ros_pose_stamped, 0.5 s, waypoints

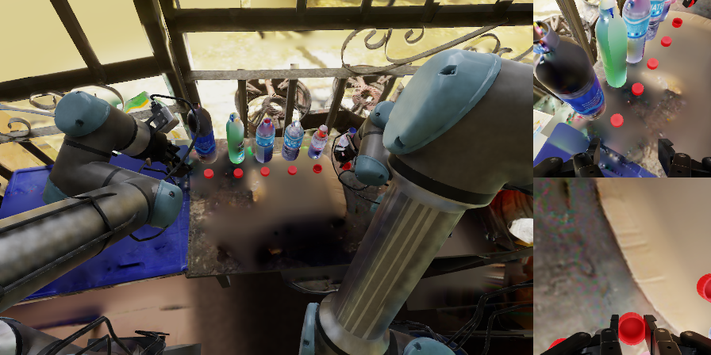R 555 -321 20, 13 1 -99, 36 93 5, 29. L 482 176 191, 25 -33 -91, -84 -55 -3, 63. Camera 78 8 867, 46 -6 -89, -4 -100 5
right_pose: {position: {x: 0.5547, y: -0.3208, z: 0.0201}, orientation: {x: 0.182, y: 0.981, z: 0.016, w: 0.062}}
right_gripper: {position: 0.0288}
left_pose: {position: {x: 0.4817, y: 0.1763, z: 0.1912}, orientation: {x: 0.858, y: -0.467, z: 0.193, w: 0.090}}
left_gripper: {position: 0.0632}

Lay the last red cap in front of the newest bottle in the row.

right_pose: {position: {x: 0.5544, y: -0.3206, z: 0.0185}, orientation: {x: 0.182, y: 0.981, z: 0.016, w: 0.061}}
right_gripper: {position: 0.0452}
left_pose: {position: {x: 0.4820, y: 0.1761, z: 0.1912}, orientation: {x: 0.858, y: -0.467, z: 0.194, w: 0.089}}
left_gripper: {position: 0.0628}
